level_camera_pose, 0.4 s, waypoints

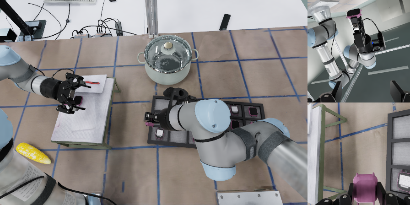R -41 620 204, -52 82 24, 84 55 -2, 38. L -261 512 253, 93 -14 -34, 27 -37 89, 75. Camera 813, -5 91 41, 100 5 0
R490655301448582524584555498038 L435628313593486466527463589075

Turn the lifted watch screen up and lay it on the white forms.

R466637305419550533556582515019 L435628313593486466527463589074
